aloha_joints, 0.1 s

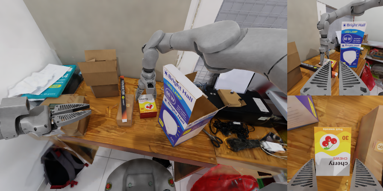R joints 40 -2 -128 -38 -10 56 43, 567 -45 80, 1 1 -100, -9 100 1, 119. L joints 121 57 -45 -117 -54 -13 -59, 332 216 297, 42 -87 -25, -90 -43 0, 22. Base. Head -4 48. Camera 55 22 679, 67 -7 -74, -6 -100 4
[2.108, 0.999, -0.794, -2.036, -0.946, -0.218, -1.027, 0.19, 0.693, -0.035, -2.241, -0.670, -0.168, 0.980, 0.753, 0.99, 0.000, 0.000, 0.000, -0.071, 0.841]

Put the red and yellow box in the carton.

[2.108, 0.999, -0.794, -2.036, -0.946, -0.218, -1.027, 0.20, 0.658, -0.030, -2.221, -0.632, -0.202, 0.989, 0.746, 1.00, 0.000, 0.000, 0.000, -0.071, 0.841]
